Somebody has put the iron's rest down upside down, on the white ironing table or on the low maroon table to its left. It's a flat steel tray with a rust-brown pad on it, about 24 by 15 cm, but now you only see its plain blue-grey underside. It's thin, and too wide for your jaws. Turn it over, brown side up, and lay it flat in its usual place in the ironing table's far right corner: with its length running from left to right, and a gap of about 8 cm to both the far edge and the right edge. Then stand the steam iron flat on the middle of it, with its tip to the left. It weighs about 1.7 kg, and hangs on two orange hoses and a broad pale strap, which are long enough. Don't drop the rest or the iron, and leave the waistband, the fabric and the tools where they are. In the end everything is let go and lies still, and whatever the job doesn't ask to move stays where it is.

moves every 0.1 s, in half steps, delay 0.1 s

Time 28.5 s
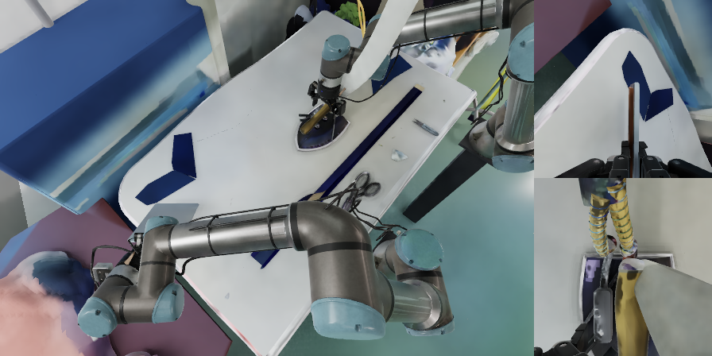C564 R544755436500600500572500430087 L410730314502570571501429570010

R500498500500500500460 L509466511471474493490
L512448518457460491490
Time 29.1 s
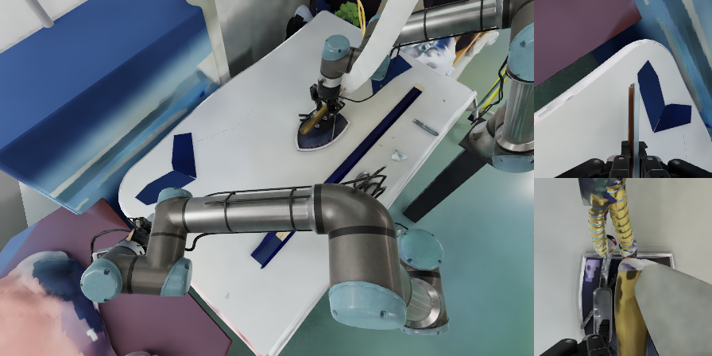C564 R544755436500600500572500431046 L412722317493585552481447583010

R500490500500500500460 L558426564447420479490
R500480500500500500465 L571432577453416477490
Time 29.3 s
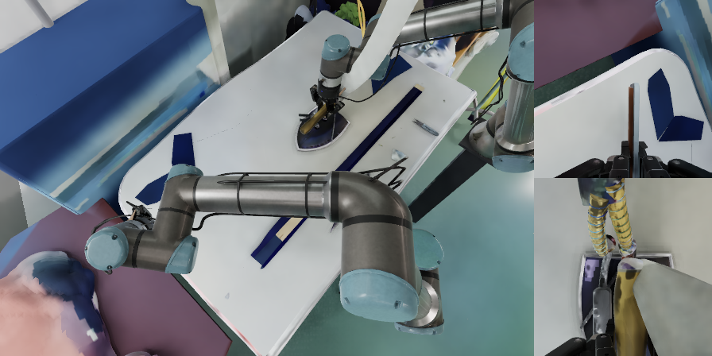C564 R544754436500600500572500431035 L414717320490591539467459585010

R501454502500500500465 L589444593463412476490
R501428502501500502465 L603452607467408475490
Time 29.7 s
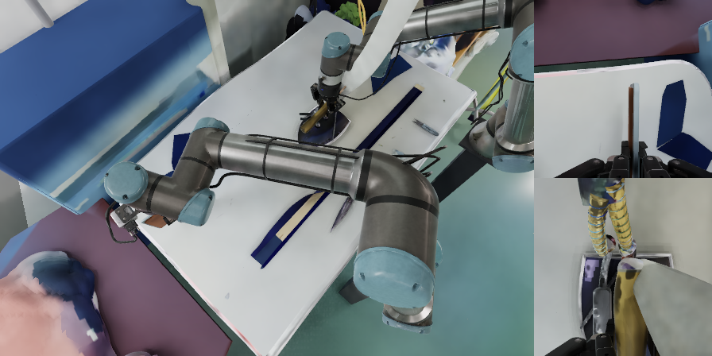C564 R544751436501600500572499431035 L424710331489598519434479572010

R553430558 L621474638481408474490
R576446583 L620480647484410474490
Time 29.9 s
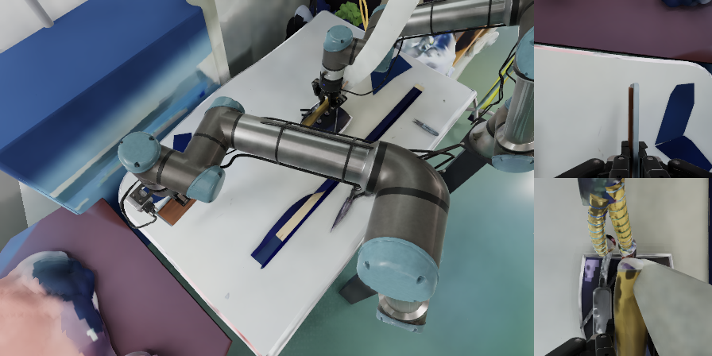C564 R545746437501600500572499431035 L431707339491599512420486559010

R598464603 L615486656486414473490
R612478615500498500490 L610490666488418473490
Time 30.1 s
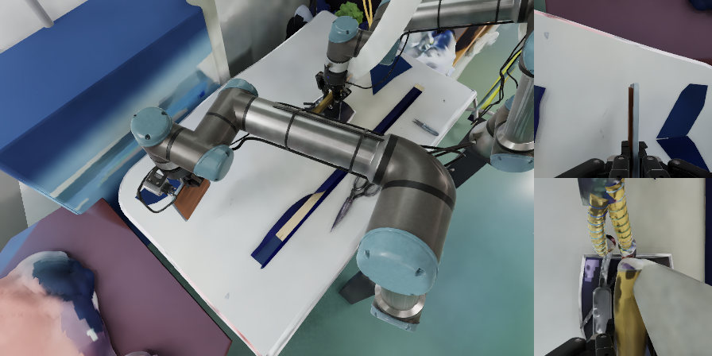C564 R551742443500600500572500431035 L440706350496600507408494539010

R619486623 L603496679492424471490
R622490627 L598504689493428469490
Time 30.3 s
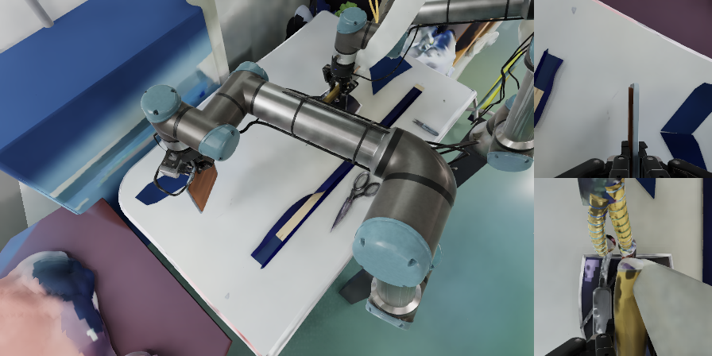C564 R556741449501600500572499431035 L445705358500600505404498527010

R625492628 L592514701496434467490
R626492629 L587518710501440466490
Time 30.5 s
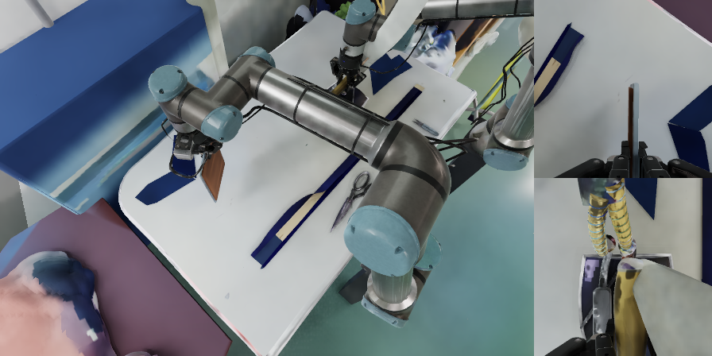C564 R563741456501600500572499431035 L451705369505600504401505511010

R626492629 L582524720502444465490
R626494629 L580526727505446465490
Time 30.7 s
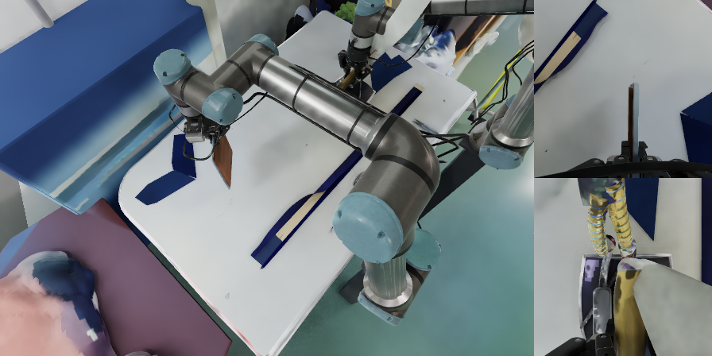C564 R571740464501600500572499431035 L456706382511599505401512498010

R626494629 L578530731506448464490
R626494629501498502490 L576530732508448465490
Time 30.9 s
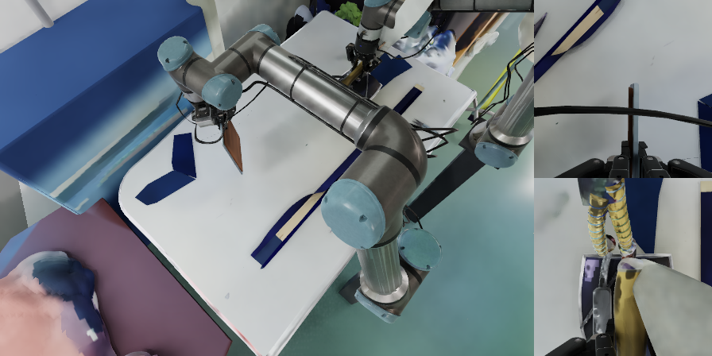C564 R580740474501600499573499431035 L462707399519598509403521485010

R617494621 L581532731508450465490
R611494613 L582532730508452465490
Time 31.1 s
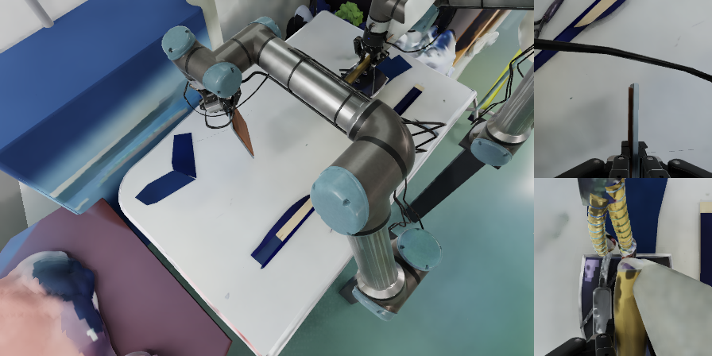C564 R586740480501600499573499431035 L465709409524596512406526477010

R589494590 L588532728507454468490
R568494571 L593532724509458470490
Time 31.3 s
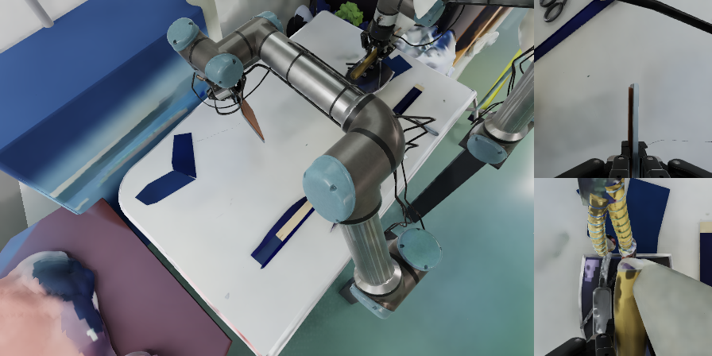C564 R594740488501600499573499432035 L472711427530594518413535466010

R544496544 L600534720509460470490
R526496528 L607534715508464472490
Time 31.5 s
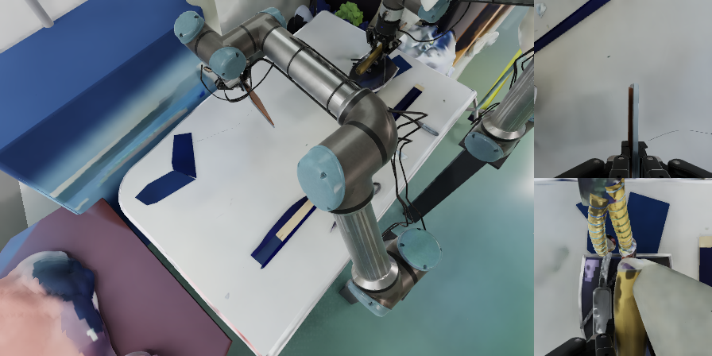C564 R598740491501600499573499432035 L476712437533592521417539461010

R514496514 L614534712510466474490
R506496508 L619534708510470474490
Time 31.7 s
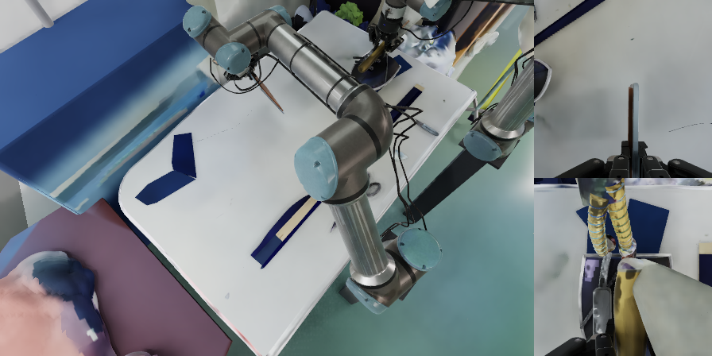C564 R599740493501600499573499432035 L482714450537589526423545455010

R503496503 L626534704509472477490
R500496503 L632534702511476478490
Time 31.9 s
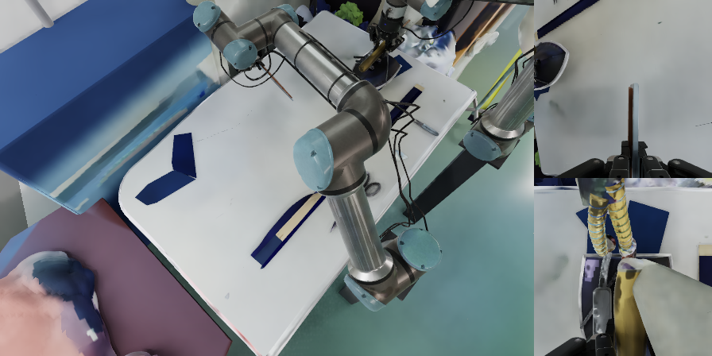C564 R600740493501600499573499432035 L489716463539587530428550451010

L641534697512478480490
L646534693510482481490
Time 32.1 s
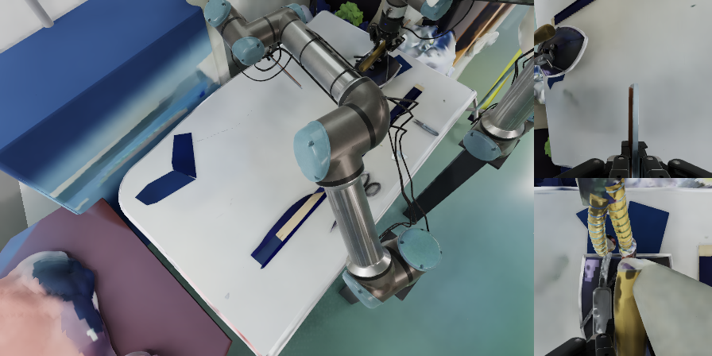C564 R600740494501600500573499432035 L497718475542584534433554449010

L653536690512484483490
L656536687512486483490
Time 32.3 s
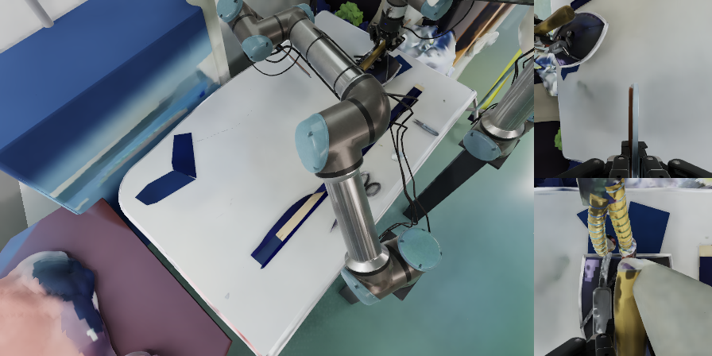C564 R600739494500600500573500432035 L505719487543582538438558448010

L659536685513486484490
L661536684513488484490
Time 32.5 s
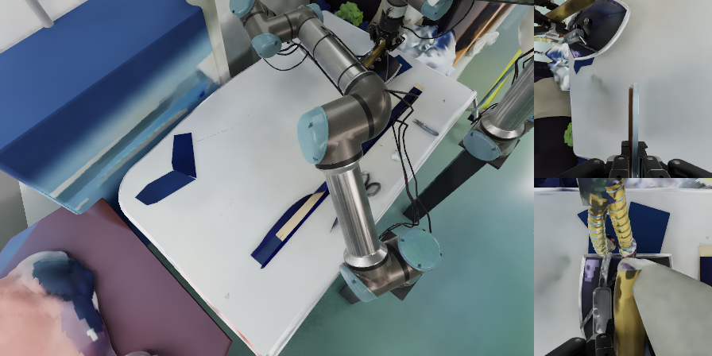C564 R600739494500600500573500432035 L515721498545579542441561447010

L661536681511488485490
L660536679511488485490
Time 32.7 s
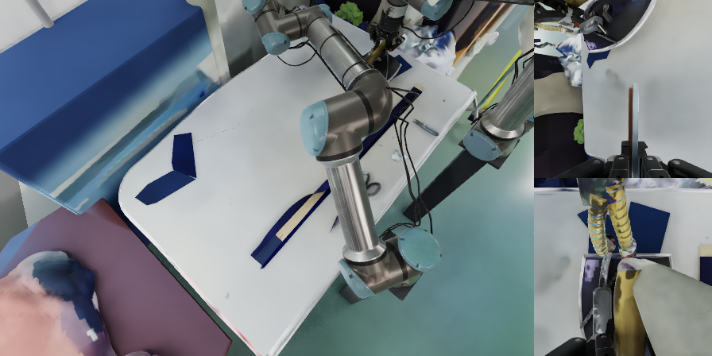C564 R600739494500600500573500432035 L524723509546576545445565447010

L641540659510490490490
L623544637508492491490
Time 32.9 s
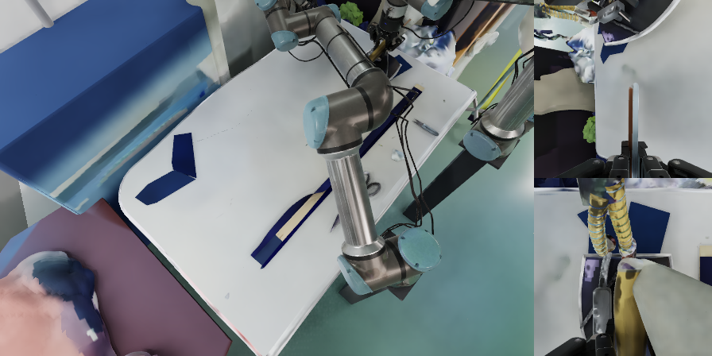C564 R600739494500600500573500432035 L534725520547574548448567448010

L595548606505494493490
L574554581503496497490
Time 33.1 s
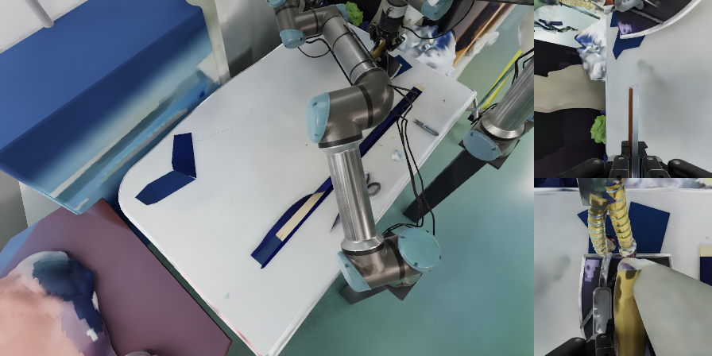C564 R600739494500600500573500432035 L542727529548572550450569448010

L556554562
L545552549
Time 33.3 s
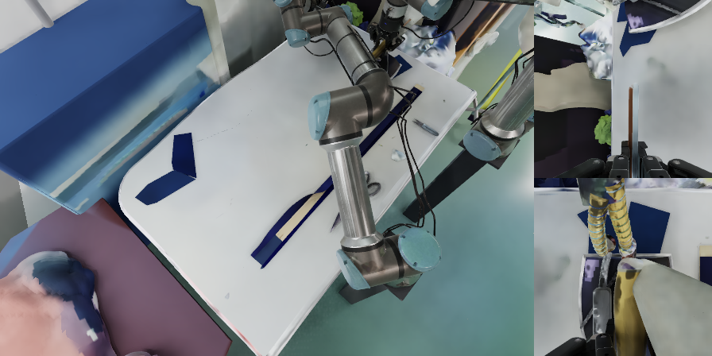C564 R600739494500600500573500432035 L547730534548571551452570448010

L532544536
L523534528
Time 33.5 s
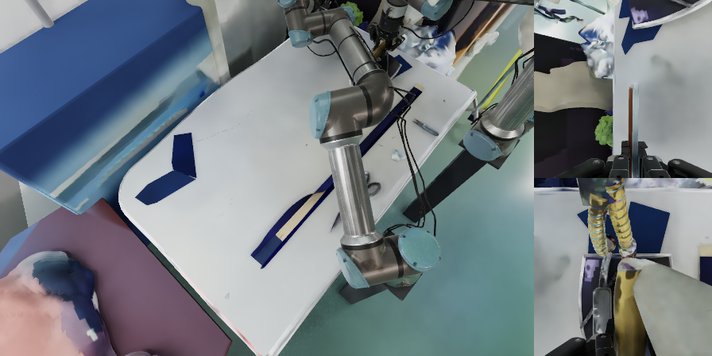C564 R600739494500600500573500432035 L549733537548571552452570448010

L514524517
L509516511
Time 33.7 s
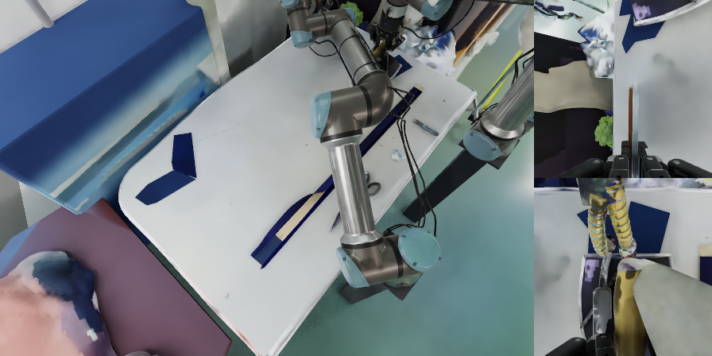C564 R600739494500600500573500432035 L551735539548571552452570448010

L502512506
L501510504
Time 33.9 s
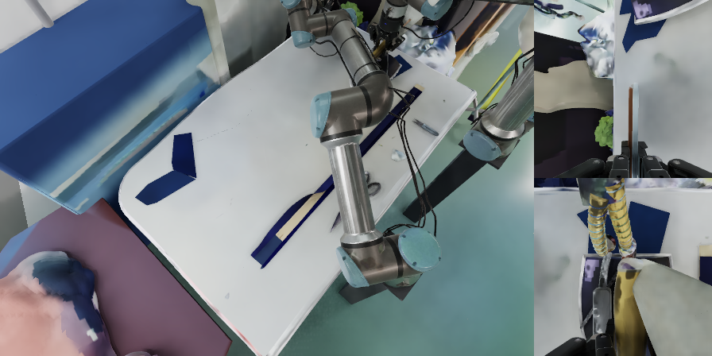C564 R600739494500600500573500432035 L552735540548571552452570448010

L500508503
L498506501
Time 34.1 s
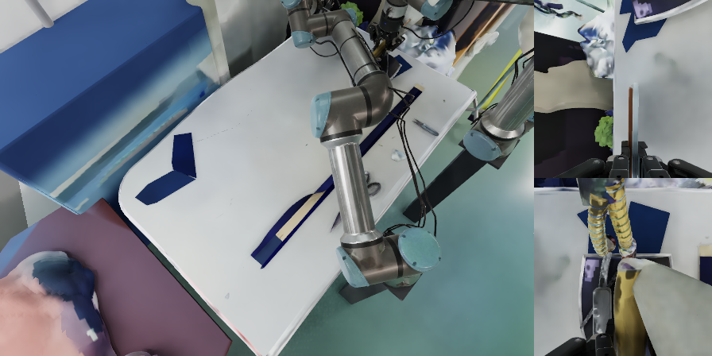C564 R600739494500600500573500432035 L552736540548571552452570448010

L500504500
hold
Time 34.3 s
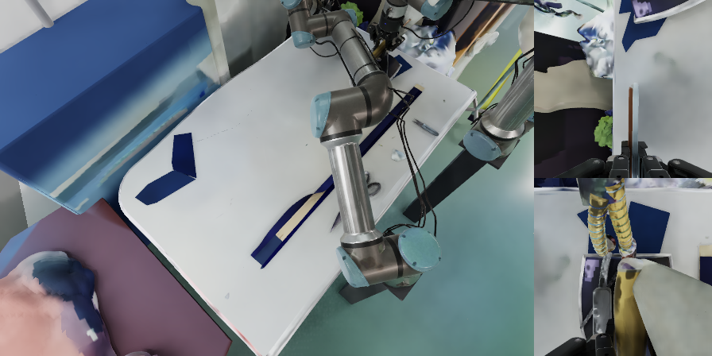C564 R600739494500600500573500432035 L552736540548571552452570448010

hold
hold
L496508495499500498540
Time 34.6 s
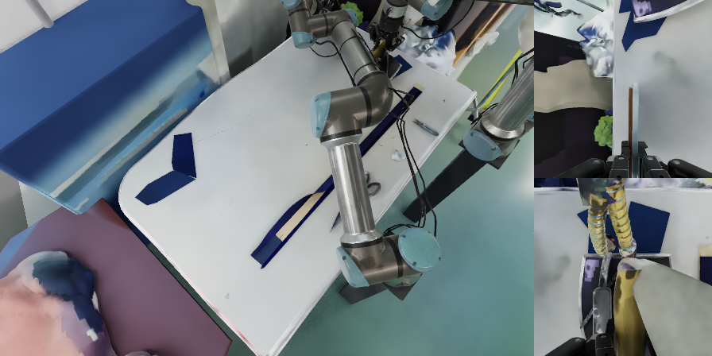C564 R600739494500600500573500432035 L552736540548571552452570448010

L492516491499500498540
L483536483502500499540
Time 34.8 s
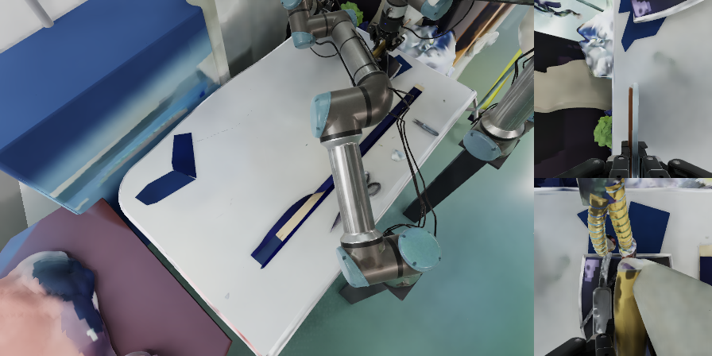C564 R600739494500600500573500432035 L552737540548571552452570448010

L476556473502500499540
L469576469502500499534
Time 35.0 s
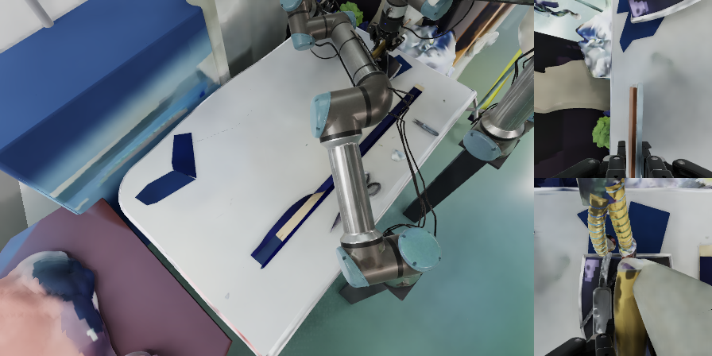C564 R600739494500600500573500432035 L551739539548571552452570448025

L466590465500500500517
L466602465
